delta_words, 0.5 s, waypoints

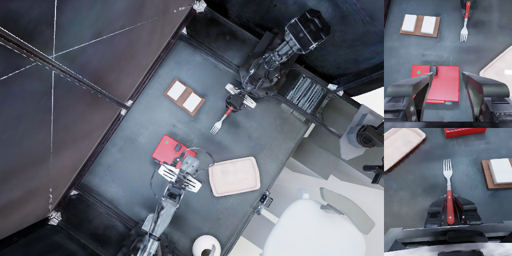R 162 1162 158, -43 70 -57, -78 2 62, 15. L -27 962 -58, 21 82 54, 88 8 -47, 44. Camera 1182, -1 100 7, 100 1 0

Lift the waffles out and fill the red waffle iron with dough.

R left 12 up 32 ccw 1 tipleft 1 close 15 L left 11 down 36 away 38 tipnear 19 tipleft 10 open 1
